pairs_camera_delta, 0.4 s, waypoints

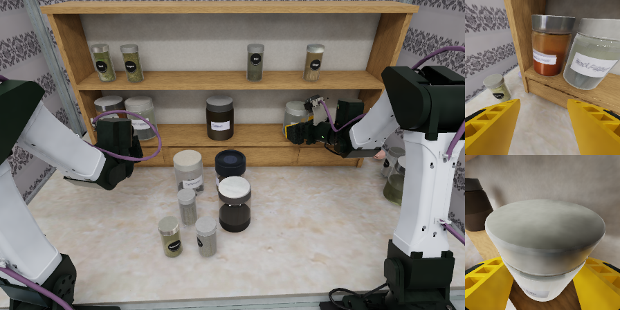R 200 -93 838, -59 -28 76, 79 -36 49, 70. L -320 -20 736, -41 -25 88, 90 -28 34, 66. Camera 530, 0 -82 -57

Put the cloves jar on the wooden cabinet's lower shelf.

R: position x=+4 y=+2 z=+3 rotation rx=-2.4 ry=+1.3 rz=+1.7 grip=+23 | L: position x=-100 y=+50 z=+18 rotation rx=-0.2 ry=-6.8 rz=-3.6 grip=+1
